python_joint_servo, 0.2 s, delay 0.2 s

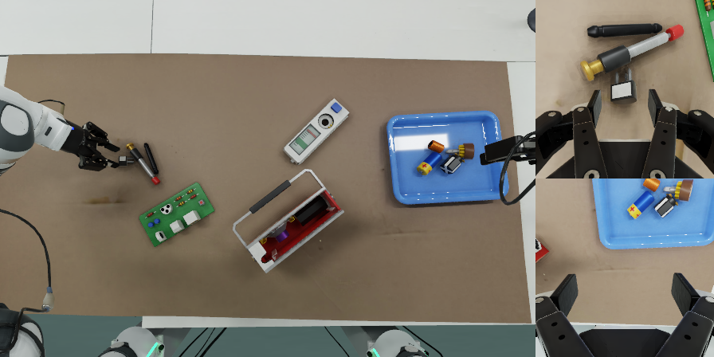R joints 2 -1 -7 -93 0 88 -5, 537 -446 336, -6 2 -100, 1 -100 -2, 87. L joints -10 28 19 -96 -32 101 99, 591 438 44, -22 -44 -87, -92 -21 34, 53. Camera 440 -9 867, 11 1 -99, 1 -100 0
right.servo_j([0.035, -0.021, -0.122, -1.618, 0.001, 1.543, -0.080])
right.gripper.move(0.087)
left.servo_j([-0.174, 0.492, 0.325, -1.677, -0.562, 1.760, 1.730])
left.gripper.move(0.053)

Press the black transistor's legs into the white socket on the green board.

right.gripper.move(0.088)
left.servo_j([-0.188, 0.495, 0.325, -1.706, -0.571, 1.796, 1.712])
